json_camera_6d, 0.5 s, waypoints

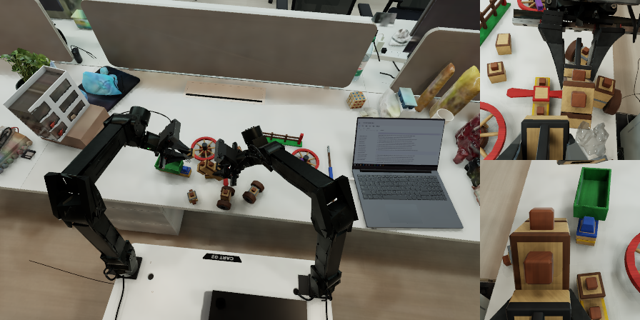R -82 34 873, -85 29 45, 3 -81 58, 31. L -177 -22 840, 84 28 46, 5 81 -59, 31. Camera 888, 2 -52 -85
{"right": {"position": [-0.082, 0.034, 0.873], "rotation": [-0.531, -0.503, -0.682, 0.025, -0.814, 0.580], "gripper": 0.031}, "left": {"position": [-0.177, -0.022, 0.840], "rotation": [0.533, -0.523, -0.665, 0.053, 0.805, -0.591], "gripper": 0.031}}

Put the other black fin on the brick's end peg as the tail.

{"right": {"position": [-0.082, 0.034, 0.873], "rotation": [-0.531, -0.503, -0.682, 0.027, -0.814, 0.580], "gripper": 0.000}, "left": {"position": [-0.156, -0.005, 0.824], "rotation": [0.464, -0.508, -0.726, -0.018, 0.814, -0.581], "gripper": 0.000}}
